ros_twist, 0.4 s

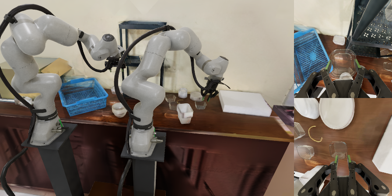R 440 -730 83, 3 21 -98, 9 -97 -21, 37. L 409 -40 292, 56 8 -82, 18 -98 2, 83. Camera -874 -454 799, 86 12 -49, 14 -99 0

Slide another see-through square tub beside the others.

right_twist: {linear: {x: 0.000, y: -0.001, z: -0.001}, angular: {x: 0.00, y: 0.00, z: 0.01}}
right_gripper: {position: 0.037}
left_twist: {linear: {x: 0.006, y: -0.217, z: 0.136}, angular: {x: 0.02, y: -0.14, z: -0.40}}
left_gripper: {position: 0.044}
